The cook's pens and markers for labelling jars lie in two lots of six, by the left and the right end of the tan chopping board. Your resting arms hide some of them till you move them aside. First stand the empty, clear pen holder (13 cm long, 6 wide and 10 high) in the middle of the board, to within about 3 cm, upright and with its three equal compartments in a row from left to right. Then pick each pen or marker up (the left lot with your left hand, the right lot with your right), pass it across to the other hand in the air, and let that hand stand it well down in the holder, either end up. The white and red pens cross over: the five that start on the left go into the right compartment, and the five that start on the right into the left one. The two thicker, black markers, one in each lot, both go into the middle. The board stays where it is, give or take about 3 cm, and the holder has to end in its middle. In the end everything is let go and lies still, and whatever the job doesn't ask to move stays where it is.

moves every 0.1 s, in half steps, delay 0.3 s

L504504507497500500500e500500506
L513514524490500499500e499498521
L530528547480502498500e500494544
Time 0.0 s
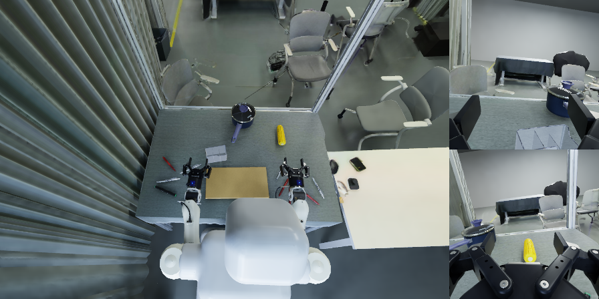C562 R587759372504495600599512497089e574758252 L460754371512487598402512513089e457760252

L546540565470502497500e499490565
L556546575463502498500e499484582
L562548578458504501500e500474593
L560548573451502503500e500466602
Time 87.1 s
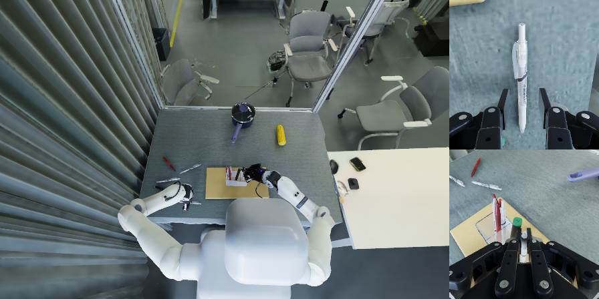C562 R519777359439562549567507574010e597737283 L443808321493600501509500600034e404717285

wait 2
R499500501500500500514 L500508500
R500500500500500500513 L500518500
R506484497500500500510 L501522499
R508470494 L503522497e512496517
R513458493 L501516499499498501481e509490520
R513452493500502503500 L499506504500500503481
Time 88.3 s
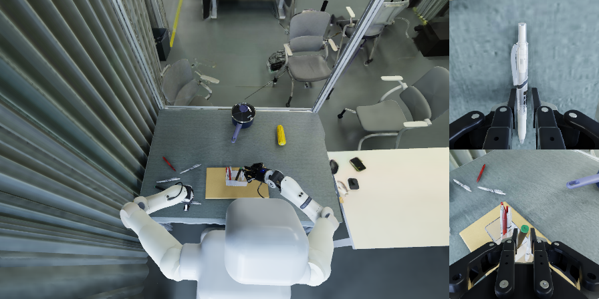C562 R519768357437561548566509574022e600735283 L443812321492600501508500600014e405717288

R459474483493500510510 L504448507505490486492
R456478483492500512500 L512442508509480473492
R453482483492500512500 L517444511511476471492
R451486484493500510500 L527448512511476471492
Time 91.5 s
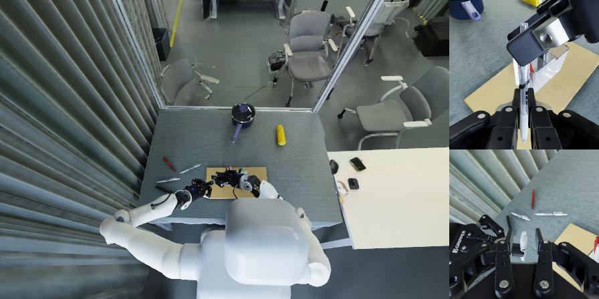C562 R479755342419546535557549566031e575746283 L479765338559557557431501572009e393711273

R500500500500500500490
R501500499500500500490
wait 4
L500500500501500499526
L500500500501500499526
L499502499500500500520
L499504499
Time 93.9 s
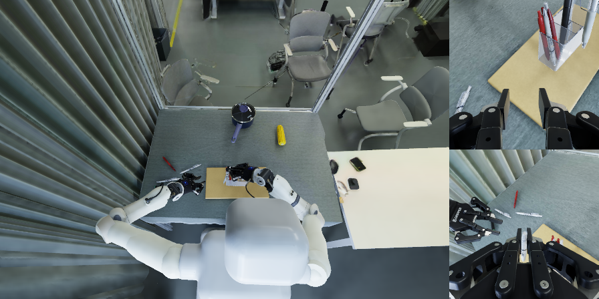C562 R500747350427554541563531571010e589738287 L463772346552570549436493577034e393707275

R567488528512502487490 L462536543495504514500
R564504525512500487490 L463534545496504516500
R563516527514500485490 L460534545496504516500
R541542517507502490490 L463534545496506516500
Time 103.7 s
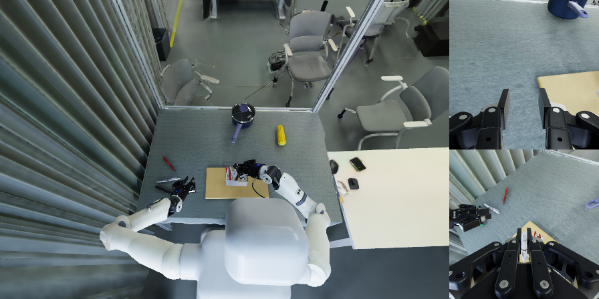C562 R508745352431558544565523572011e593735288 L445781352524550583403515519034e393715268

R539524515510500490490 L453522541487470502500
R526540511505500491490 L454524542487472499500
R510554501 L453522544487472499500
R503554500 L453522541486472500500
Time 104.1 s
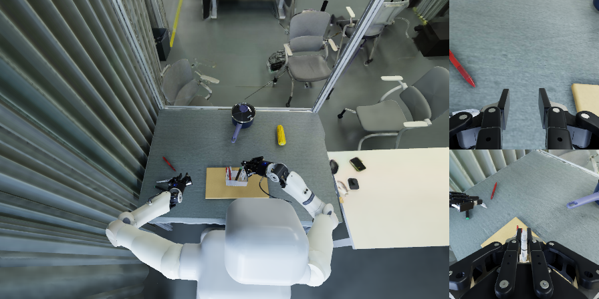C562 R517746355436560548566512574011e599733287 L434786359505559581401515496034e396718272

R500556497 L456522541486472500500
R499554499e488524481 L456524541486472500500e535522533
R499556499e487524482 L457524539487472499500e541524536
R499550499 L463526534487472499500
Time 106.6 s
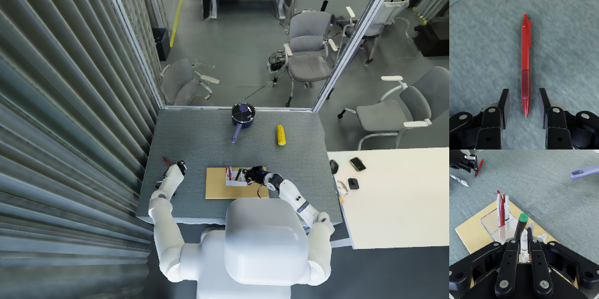C562 R520777356437561549566509574021e597740278 L410808377460581542428501430034e428728298

R513466495 L501508501501502501482
R507464496497500503500 L500504500500500503473
R503462494496502507500 L501504499499500501482
R494464495496502507516 L501484499500502500493
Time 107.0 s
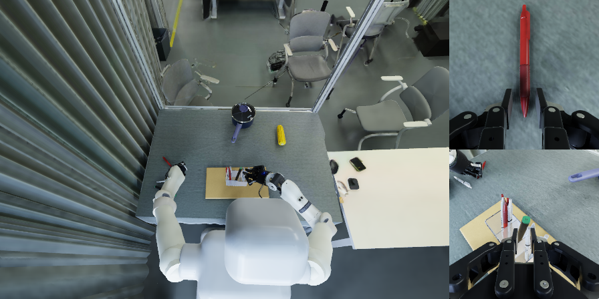C562 R521771354437561548566509574022e599739278 L410810377460581543428501431018e430729299

R487468490496500507516 L501466499500502500493
R480472489496500507510 L505452491511514500493
R476474491496500507500 L517448485521526498493
R470478491496500507500 L523462467523528499493
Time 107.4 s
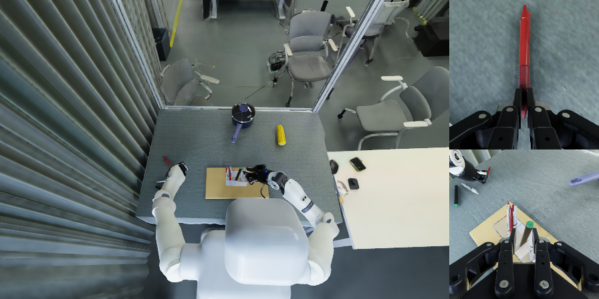C562 R521765353435560547566515574032e600739278 L410808377460581543428500431008e428729297

R469478492496500507500 L533472459521528501493
R467482491495500509500 L541482454520530499493
R466484492496500507500 L541486454521528498493
R466488492496500507500 L543490452523528499493
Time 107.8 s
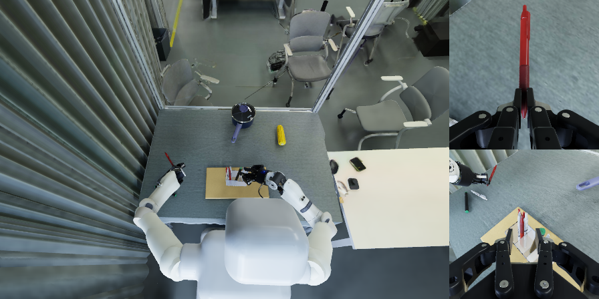C562 R515761350432558545565520573037e598739279 L415798374469574560417510445008e413728287

R464488491495500509500 L545492452523530499493
R464490491495500509500 L545496452520530499493
R462492491496500507500 L545498449520528499493
R462494491496500507500 L547498451523528499493
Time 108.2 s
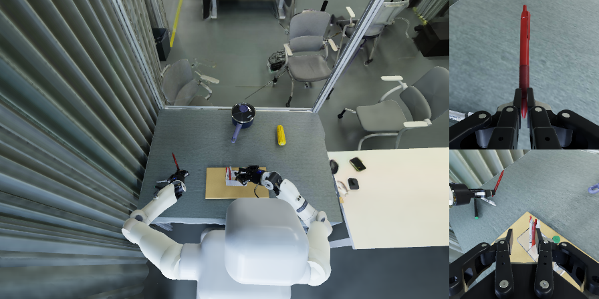C562 R509758349429556543564526572037e594741280 L425793367485561578407519467008e404728275

R464496491493500507500 L547500451521530501493
R466498492493500507500 L547502451520530499493
R464498491495500509500 L547500451520528499493
R463496493495500509500 L547500451520528499493
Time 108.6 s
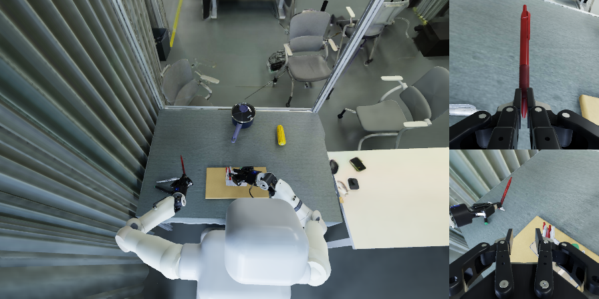C562 R501757347426554541563532571037e589743281 L435791358503546589403523491008e401728267

R463498493495500506500 L548498452521530498493
R463498493495500506500 L545500452521528501493
R464496494496500507500e466512495 L545498455521528501493
R464496494495502509500e467512494 L550496456521528498493
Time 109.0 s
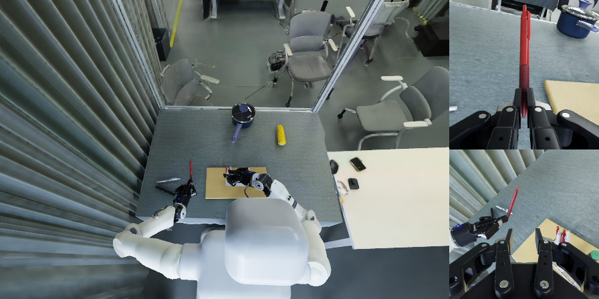C562 R494757345424552539561538569037e584745281 L446789349523530592404523516008e399729262

R464498491495502509500 L548494458521528498493
R466498492495500509500 L551490458521530501493
R466500492493500507500 L551486460521528501493
R470500494495500506500 L550480468523528499493
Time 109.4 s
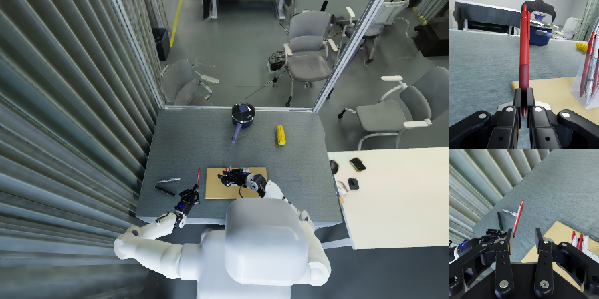C562 R487756344421549538559544568037e578746281 L456787340542514590410518539008e400730261

R476498494497500506500 L546478475521528498493
R487498496 L529486486513516498493
R496500499 L522482494514516500493
L524476495517522500493
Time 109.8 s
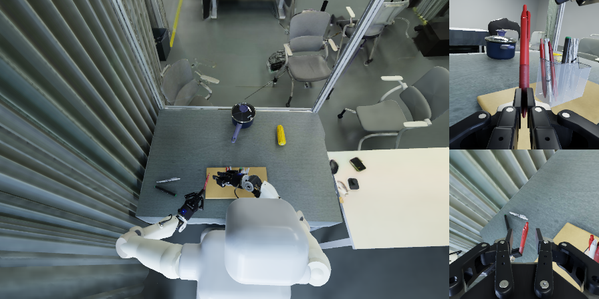C562 R481756343419547536557549566037e574747281 L466783333560500580420509560008e402732261

L517480500514518500493
Re507492510 L513484504506508500493
Re509492511 L509486505
L507484504
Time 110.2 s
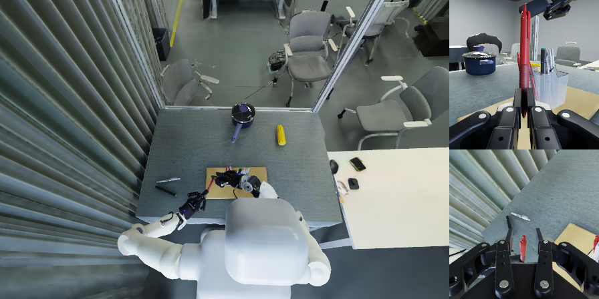C562 R480756342419546536557549566037e573748281 L471779331570491571429503571008e402732264

L504488504
L504488504
L506486505
L506484505
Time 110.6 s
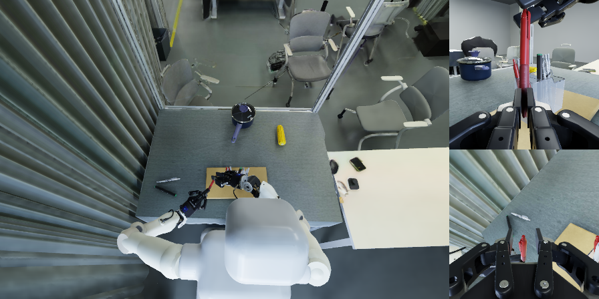C562 R480756342419546536557550566037e574747282 L473776332572491569431502572008e402731265

L503490503
R500500500500500500462 L501496501e500504492
R500500500500500500462
R500500500500500500475
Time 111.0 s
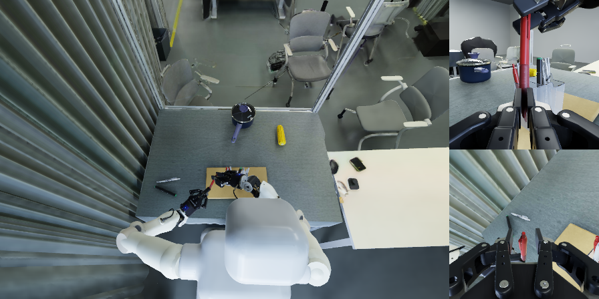C562 R480756342419546536557550566037e574747282 L474774333572491569431502572008e401730265

R500500500500500500491
R500500500500500500491
R500500500500500500491
hold
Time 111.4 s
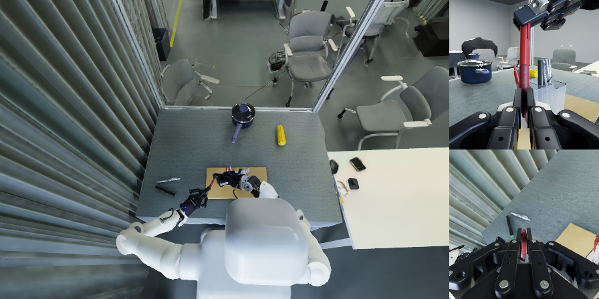C562 R480756342419546536557550566010e574747282 L474774333572490569431501572008e401730264

hold
hold
hold
L500498500500500500527
L500498500500500500527
L500500500501500501521
L497502500501500501505
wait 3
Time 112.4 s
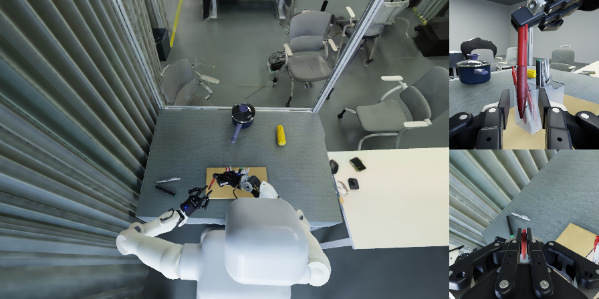C562 R480756342419546536557550566010e574747282 L474773333572490569431501572033e401730264

R513494504501500496491 L486502492497502506500
R527486509504500493491 L475504482493504513500
R541478514510500490491 L456512488491506524500
R549476516510500487491 L441518499488506530500
R553476517511500486491 L435516513488506533500
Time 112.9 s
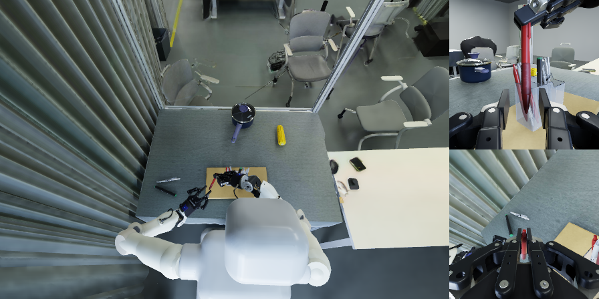C562 R481755343419547536558548566010e575746282 L472774332573493568432500573034e400728264

R551474518511498486491 L440516520488506533500
R551476518511498486491 L441516527490508531500
R550476517512500487491 L440516529490508531500
R553480514511500486491 L439516533488506533500
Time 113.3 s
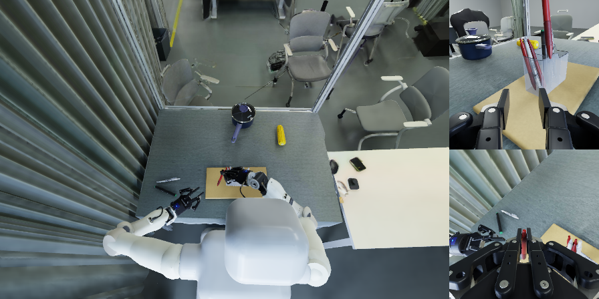C562 R491751346424552539561538569010e582743285 L462778332575516564436493576034e394719264

R554482515511500486491 L440516531488506533500
R556486517511500486491 L440516531490506531500
R556490517511500486491 L440516531490506531500
R556498517511498486491 L441516533488508533500
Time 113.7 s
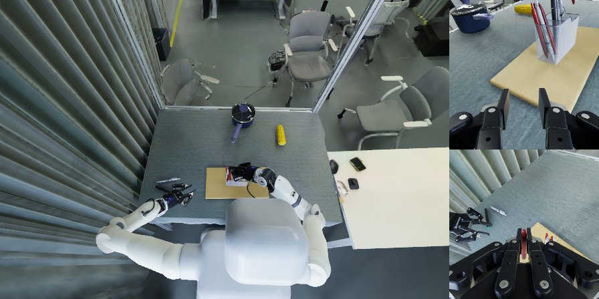C562 R501746349429556543564527572010e589738287 L450783337572539557442487581034e391712266

R557504518511498486491 L440514534488508533500
R546524513510500487491 L443514534490506531500
R534540510508502488491 L444516533490506531500
R517558500501500493491 L444516533490506531500
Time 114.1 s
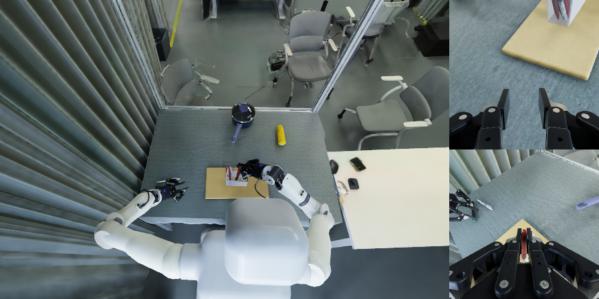C562 R512745352434559546565515574010e596734287 L438788343563560549451483585034e391708270

R506562497 L444514533490506531500
R500564494 L446516531488508530500
R500562494 L446518534488508530500
R498562493 L447520533488506533500
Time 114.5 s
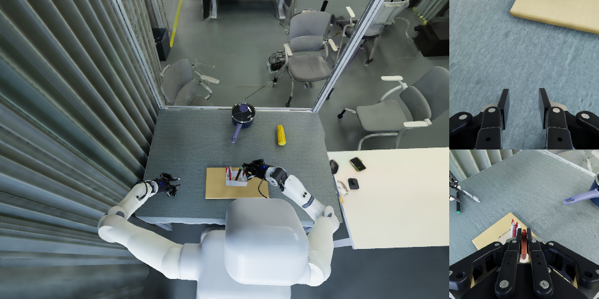C562 R518753354438561550567507574010e600734284 L426792348549578540459480589034e393707276

R498558493e487524479 L456520530488506530500
R498540493e488518483 L476512519495504517500e524492539
R497532494 L482512516495504517500e525488538
R497532497 L473514513491506524500
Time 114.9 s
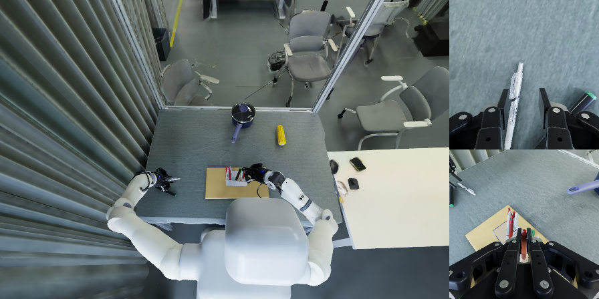C562 R518764354438561550567506574010e599738281 L414798353531591529469481593034e398708284

R497532494 L483510515492506520500
R498526493 L489512509493506519500
R497522494 L492514506493504519500
R497522494 L496514504493504516500e528496529
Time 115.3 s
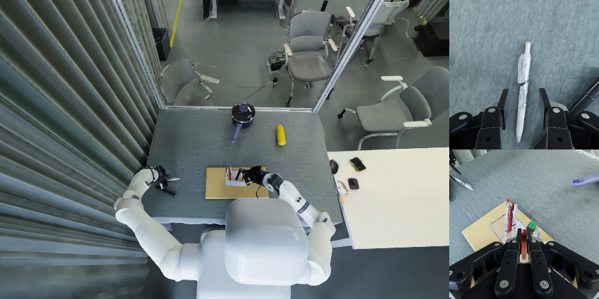C562 R518771354438561550567507574010e597740278 L410801356518596523474482595034e404708292

R498516496 L496510504493504513500e526492528
R498516496 L496508507496504513500
R498518496 L499510504496502513500
R497520494 L500514500495502511500
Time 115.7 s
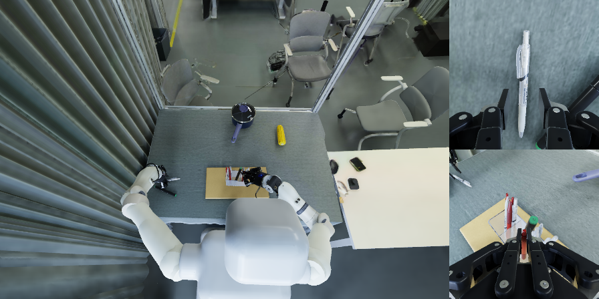C562 R518774353438561550567507574010e597741277 L408804356507598517479484596034e408708296

R498514496 L500510500496502507500
R498506496 L500506500e512494511
R498504496 Le506490508
R498504496 L499496504
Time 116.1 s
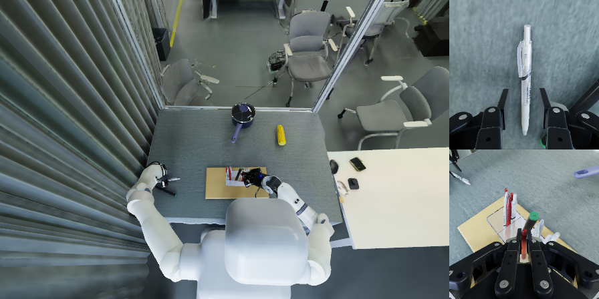C562 R518777353438561550567507574010e596742277 L407806357500599514482486597034e412709299

R500502497 L500496503
hold
hold
hold
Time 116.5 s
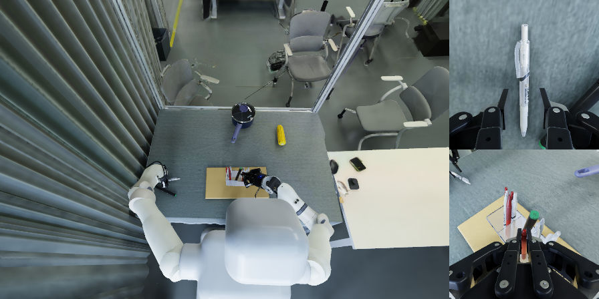C562 R518778353438561550567507574010e596742277 L407807357499599514482486597034e413708301

R499502499500500500514 L500510500
R499500499500500500514 L500518500
R504486496500500500511 L500524497
R508472494 L500522497
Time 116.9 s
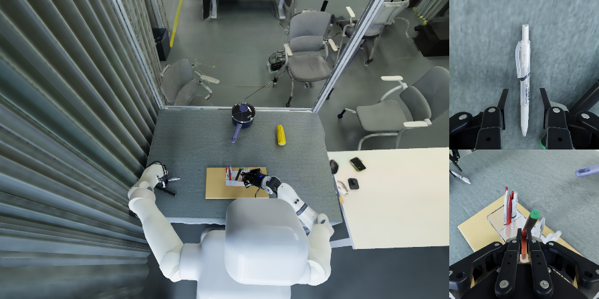C562 R518778353438561549567507574011e596742277 L407807357499599514482486597034e414709301

R513466495 L500518497500500500481
R513464495 L501512499500500500481
R507464496499500504500 L499508499499500501473e513498510
R501462496496502507500 L500504500499502501483e512494511
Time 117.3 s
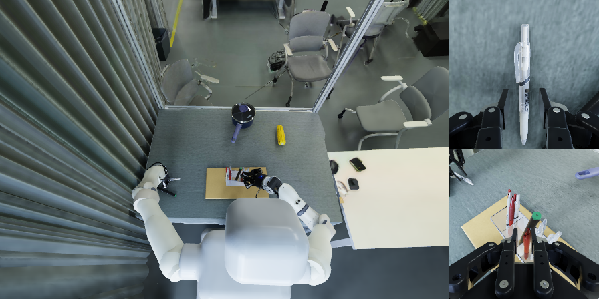C562 R518774351438561549566507575022e598741276 L407811357499599514482486597031e416712301

R494464495496502507515 L499480501500502503492
R487466493496500507515 L500464500501500499492
R481470493496500507510 L510446498505496489492
R474472495495502509500 L524438495508490480492
